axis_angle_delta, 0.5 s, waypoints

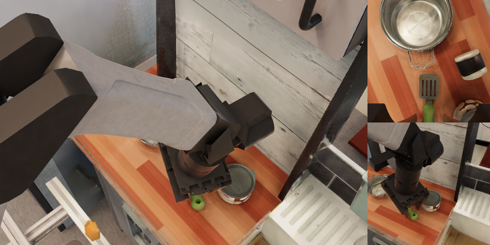R 356 -50 22, 12 31 -94, 93 -38 -1, 40. Camera 147 -250 676, 37 41 -83, 75 -66 0

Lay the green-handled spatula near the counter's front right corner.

position: 0.0 0.1 -0.9; rotation: 0.09 -0.58 -0.81 1.1; gripper: 4.0
